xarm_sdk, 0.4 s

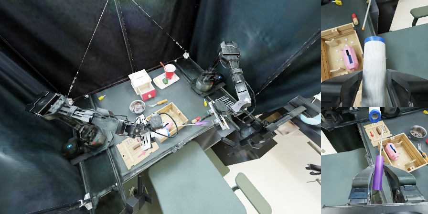R -316 -93 257, 23 77 -59, 96 -28 1, 19. L -253 140 260, -15 -56 -82, -97 26 1, 39. Camera -434 216 837, 45 -26 -85, -50 -87 0
right.set_servo_cartesian([-316.3, -92.5, 257.3, 179.5, -53.9, 74.0])
right.set_gripper_position(253)
left.set_servo_cartesian([-252.5, 140.3, 259.8, 179.5, -35.4, -104.6])
left.set_gripper_position(535)

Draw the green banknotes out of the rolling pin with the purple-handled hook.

right.set_servo_cartesian([-314.9, -89.3, 262.0, 180.6, -54.8, 79.1])
right.set_gripper_position(8)
left.set_servo_cartesian([-252.6, 140.2, 260.0, 179.6, -35.4, -104.6])
left.set_gripper_position(0)
